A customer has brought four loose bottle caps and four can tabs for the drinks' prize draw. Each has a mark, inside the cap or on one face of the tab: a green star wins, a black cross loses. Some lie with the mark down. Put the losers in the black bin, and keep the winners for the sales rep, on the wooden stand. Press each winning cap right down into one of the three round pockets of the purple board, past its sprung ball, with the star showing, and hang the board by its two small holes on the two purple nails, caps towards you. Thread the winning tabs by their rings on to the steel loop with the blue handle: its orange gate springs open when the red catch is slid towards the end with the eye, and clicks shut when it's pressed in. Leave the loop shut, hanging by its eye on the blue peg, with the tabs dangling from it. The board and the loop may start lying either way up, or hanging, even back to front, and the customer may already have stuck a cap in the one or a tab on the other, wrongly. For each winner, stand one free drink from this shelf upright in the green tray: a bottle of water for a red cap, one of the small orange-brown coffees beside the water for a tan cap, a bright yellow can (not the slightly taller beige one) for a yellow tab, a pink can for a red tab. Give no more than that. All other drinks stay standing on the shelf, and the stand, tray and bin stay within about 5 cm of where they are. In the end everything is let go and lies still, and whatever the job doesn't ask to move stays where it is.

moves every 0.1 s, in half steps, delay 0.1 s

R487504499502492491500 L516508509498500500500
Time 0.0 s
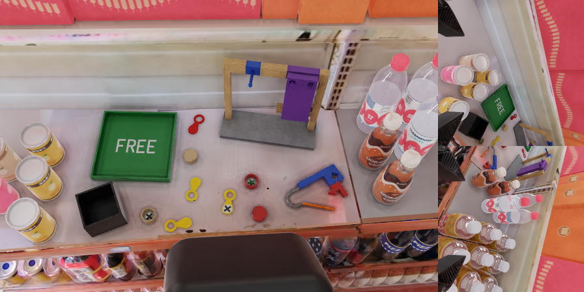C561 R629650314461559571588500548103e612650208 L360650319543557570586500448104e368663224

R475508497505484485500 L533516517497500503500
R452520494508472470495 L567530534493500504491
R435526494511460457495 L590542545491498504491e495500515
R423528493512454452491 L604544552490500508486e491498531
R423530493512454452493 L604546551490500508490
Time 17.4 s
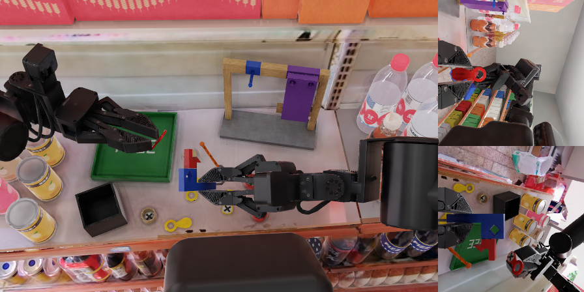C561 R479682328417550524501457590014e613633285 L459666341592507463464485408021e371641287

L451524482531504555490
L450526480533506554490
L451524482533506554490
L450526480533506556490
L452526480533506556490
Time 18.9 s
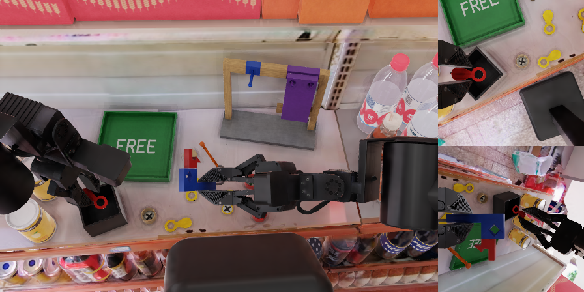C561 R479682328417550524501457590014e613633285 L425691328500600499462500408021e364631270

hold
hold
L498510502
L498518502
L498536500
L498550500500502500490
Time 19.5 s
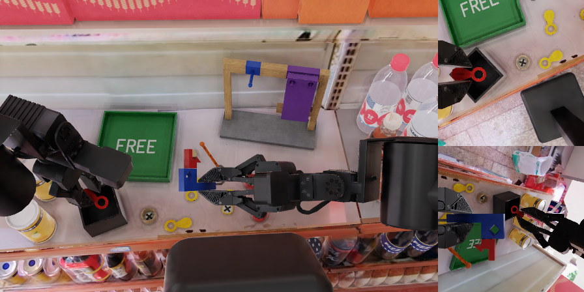C561 R479682328417550524501457590014e613633285 L425693328500600501461501408021e364631270

L497550495
L498546492
L499534496
L499522494
L500510498498500500514
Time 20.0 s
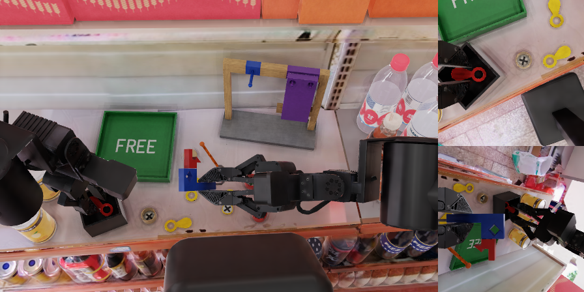C561 R479682328417550524501457590014e613633285 L425703329500600501461501408021e363633270

L500506498498500500509
L500502498500500500507
hold
hold
hold
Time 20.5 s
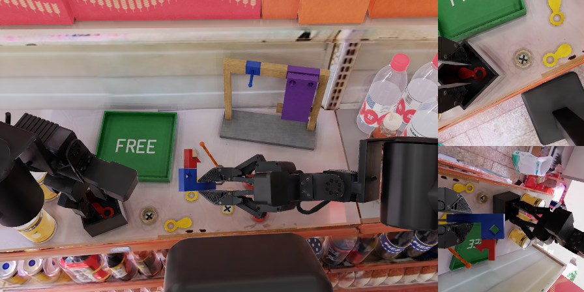C561 R479682328417550524501457590014e614633283 L425704328500600501460501408029e363633270

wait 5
R519496504500504502490 L500490500
R538492506503508503490 L500478500
R579486515504514507490 L504454501500504500500
R607478519505518511490 L507438503500508500500
R623476526505522513490 L516452507502526500500
R622478522505522515490 L526472506504540499500
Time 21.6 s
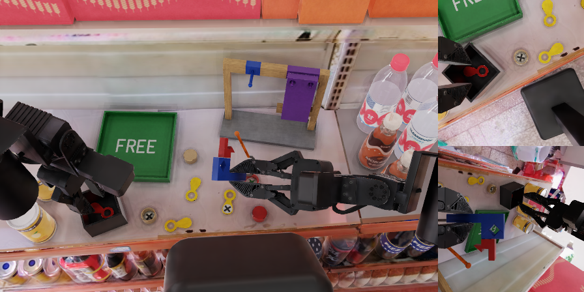C561 R496677331416543534512453588014e621637263 L426696327500600499455499411029e364632271

R626480523505524515490 L533492499502552500500
R627482525503524514490 L538502498500562500500
R625480525503524514490 L540510497498564500500
R625480525505524513490 L540514497498564500500
R594488518504518509490 L540514497498566502500
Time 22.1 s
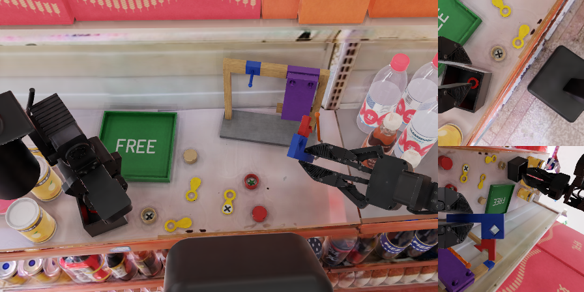C561 R526670336419529552534451581014e622642231 L435695327501600501416501446029e366629276

R564494512501512506490 L538512498500564502500
R530498506 L540512497500564502500
R513502503 L540512497498566502500
L542512497498566502500
L543512499500564500500
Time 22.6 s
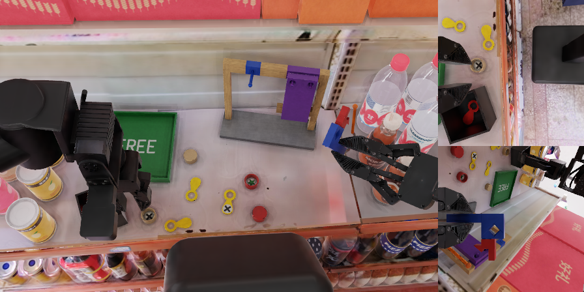C561 R537668338422525558541451577014e620643223 L446698325500600500400500505029e374624289

L543512499500566500500
L543512499498566502500
L544512496498566502505
L546512496500566500505
L546512496500566500500
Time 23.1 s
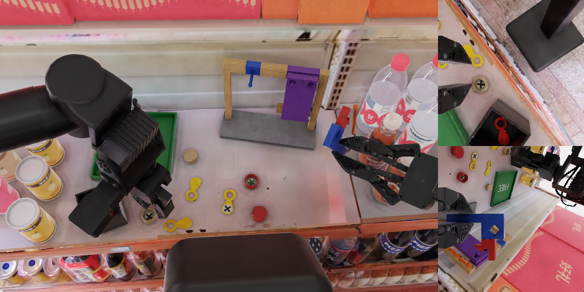C561 R538668338422525558542452577014e620643223 L456701324500600500421500562031e388621304

L546512496500566500500
L548512495500564500500
L550510493498562500500
L539508493498548500500
L529506493498532498500
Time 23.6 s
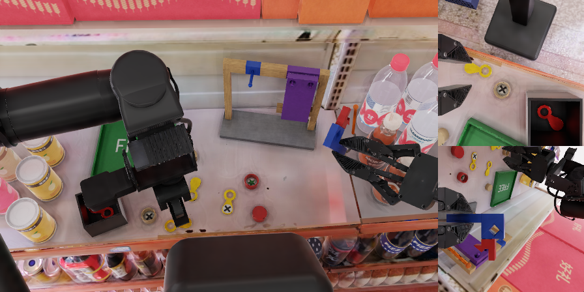C561 R538668338422525558542452577014e620643223 L466704324499600501467499595033e403626316

L516504496498514498500
L508498500
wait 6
L502502500
L502504500502502500500
L500506500
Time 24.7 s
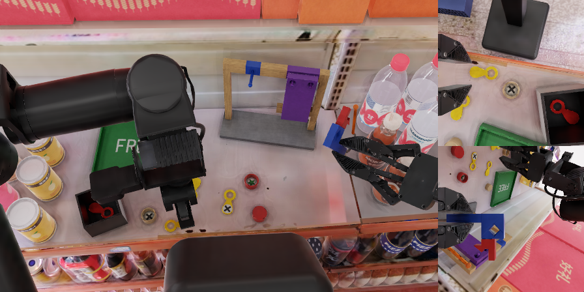C561 R538668338422525558542452577014e620643223 L469705323500600500477500597033e407627318

L500506498
L500506498
L500508500500502500500
L500508500e502488498
L500508498500502500500e500482498
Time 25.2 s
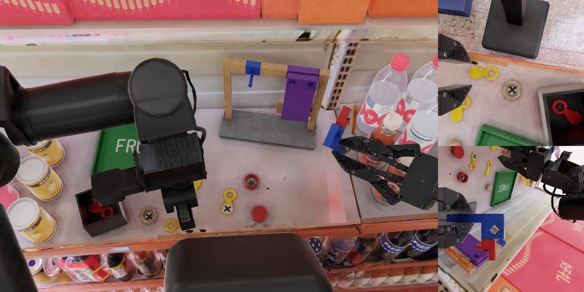C561 R538668338422525558542452577014e620643223 L470707323500600500478500598033e408628318

L498502500
L498504500502504500500
L498506500
L500506498e502488498
L498508498e502480498
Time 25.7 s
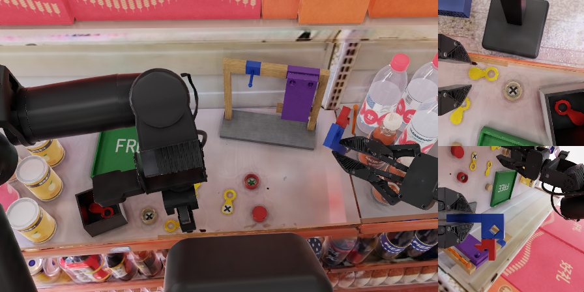C561 R538668338422525558542452577014e620643223 L470708322501600500480500598033e408627318

L497504503
L497504503
L498506500500502502500
L500506500
L500506498e502480498
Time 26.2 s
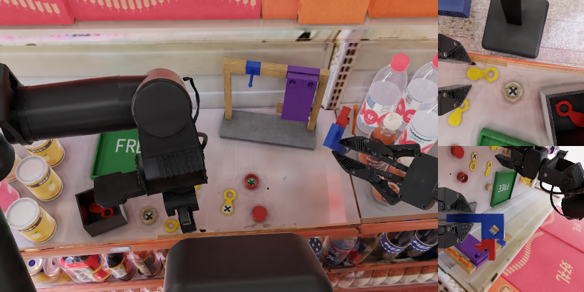C561 R538668338422525558542452577014e620643223 L470709322500600500480500598033e408625317

L498508500e499474494
L495504503
L497504503
L498506500
L498506500e501478494
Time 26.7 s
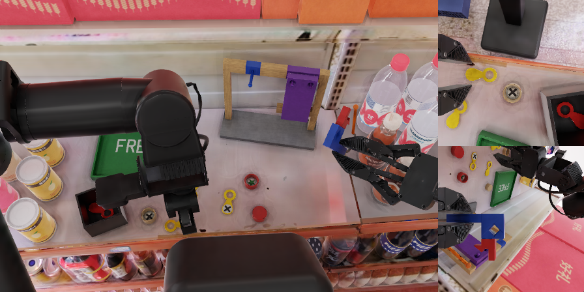C561 R538668338422525558542452577014e620643223 L470711322500600500480500598033e408622317

L498508500500502500500e501472494
L495502505
L497504503
L498506500
L498508498e505476495
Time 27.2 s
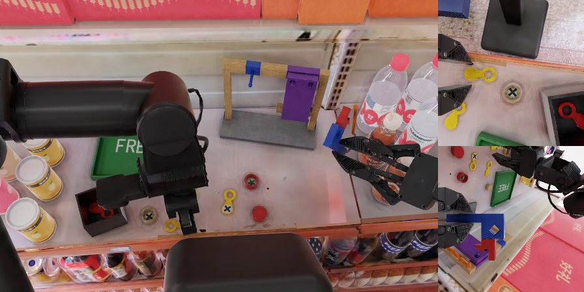C561 R538668338422525558542452577014e620643223 L470712322500600500481500598033e408619316

L498508498e505472493
L495502503
L497504503
L498506500
L498506500e505480495
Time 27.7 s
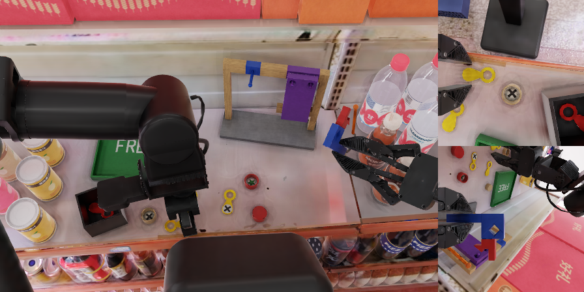C561 R538668338422525558542452577014e620643223 L470714322500600500481500598033e409616316

L498508500e507476494
L495504503
L497504503
L498506500
L498506500
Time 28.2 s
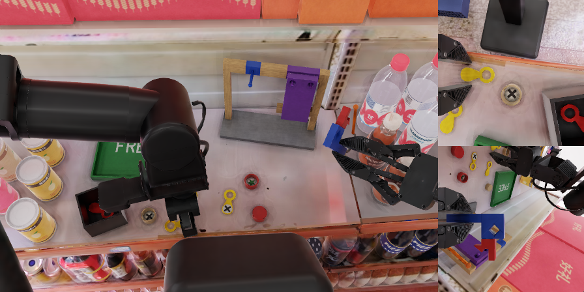C561 R538668338422525558542452577014e620643223 L470715322500600500481500598033e410613315

L498508498e505486497
L500500500
hold
hold
hold
